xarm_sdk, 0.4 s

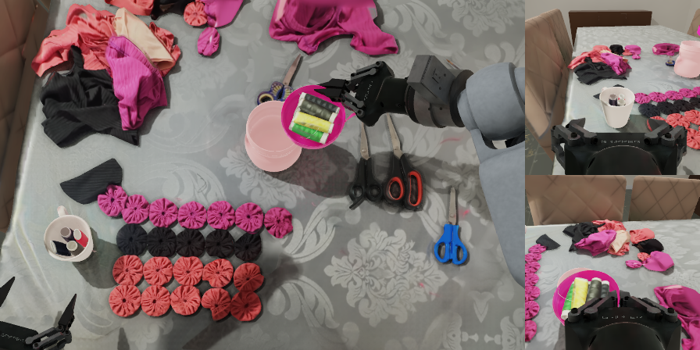R 613 -73 161, 30 74 -60, 95 -29 12, 4. L 289 316 83, 89 -15 -44, -17 -99 0, 98. Camera 147 -26 1137, 31 3 -95, 9 -100 0
right.set_servo_cartesian([612.9, -73.2, 160.6, 169.0, -52.2, 82.0])
right.set_gripper_position(35)
left.set_servo_cartesian([289.0, 315.6, 82.6, -179.9, -63.9, -9.9])
left.set_gripper_position(814)

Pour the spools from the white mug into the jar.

right.set_servo_cartesian([679.0, -27.4, 160.6, 167.6, -50.9, 96.0])
right.set_gripper_position(0)
left.set_servo_cartesian([288.9, 315.2, 82.6, -179.9, -63.9, -9.9])
left.set_gripper_position(808)
